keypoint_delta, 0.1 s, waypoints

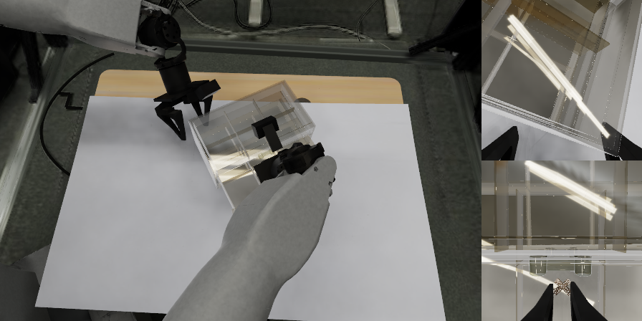R 58 665 265, -18 91 36, 90 0 44, 15. L -117 674 374, 25 73 -63, -63 -37 -68, 71. Camera 726, -1 92 40, 100 2 0

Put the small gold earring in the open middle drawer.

R500479498490500495511500506 L500501500497497497503500504
